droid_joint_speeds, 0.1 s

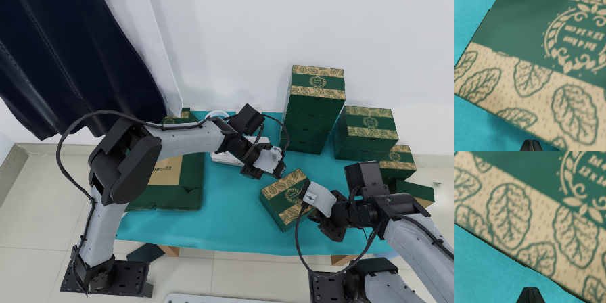R joints 9 50 26 -47 -24 -51, 158 -215 67, 22 44 -87, 90 -44 0, 0. L joints -45 126 89 -24 42 69, 279 -127 64, -21 -73 -65, -85 47 -24, 0. Camera -84 -34 738, 54 6 -84, 6 -100 -4

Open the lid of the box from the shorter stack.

[0.00, 0.00, 0.00, 0.00, 0.00, 0.00, 1.00, 0.00, 0.00, 0.00, 0.00, 0.00, 0.00, 1.00]
